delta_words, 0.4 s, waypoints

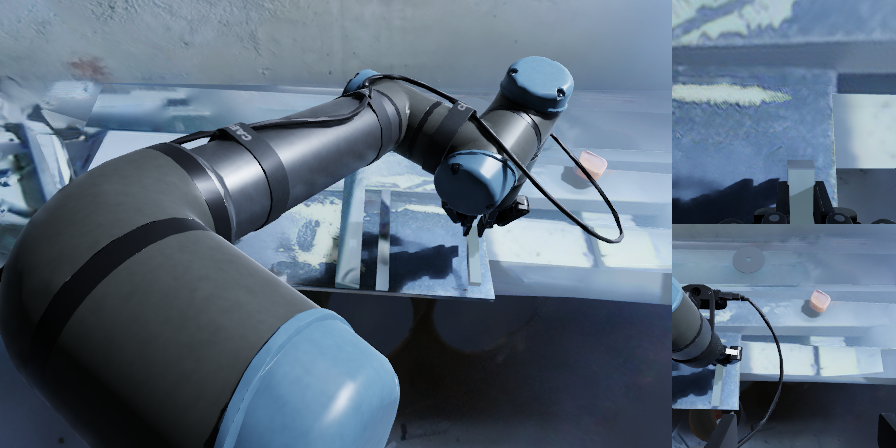R 372 341 288, 4 88 47, 100 -1 -6, 88. L 215 678 416, 0 100 1, 100 0 -9, 18. Camera 762, -2 85 53, 100 2 0

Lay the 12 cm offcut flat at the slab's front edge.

R right 0 L right 5 near 4 ccw 1 close 18
